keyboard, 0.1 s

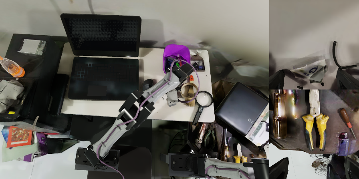R 595 853 -80, -1 100 0, 100 1 -7, 72. L 182 875 300, -2 100 8, -96 0 -28, 65. Camera 1003, 1 94 33, 100 -1 0

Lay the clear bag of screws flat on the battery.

L> f2
